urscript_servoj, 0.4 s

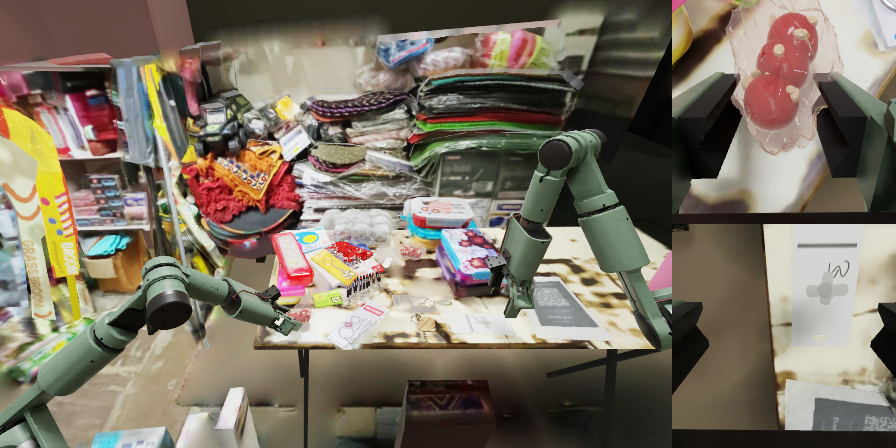R joints 156 -63 -99 -78 47 136 -58, 604 -357 116, 0 1 -100, 100 -4 0, 75. L joints 50 86 -58 -103 -30 83 -10, 620 111 37, 40 -51 -77, -78 -62 1, 36. Torso joints 505. Base. Camera 99 -2 626, 85 1 -53, 1 -100 0
servoj([2.7234, -1.1041, -1.7323, -1.3598, 0.8185, 2.3797, -1.0058]) # right
rq_move(0) # right
servoj([0.8803, 1.4935, -1.0139, -1.7975, -0.5278, 1.4495, -0.1829]) # left
rq_move(134) # left
set_torso([0.505])
set_base([0.000, 0.000, 0.0000])

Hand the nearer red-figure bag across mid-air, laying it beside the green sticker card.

servoj([0.8885, 1.4941, -1.0121, -1.7907, -0.5232, 1.4369, -0.1772]) # left
rq_move(149) # left
set_base([0.000, 0.000, 0.0001])
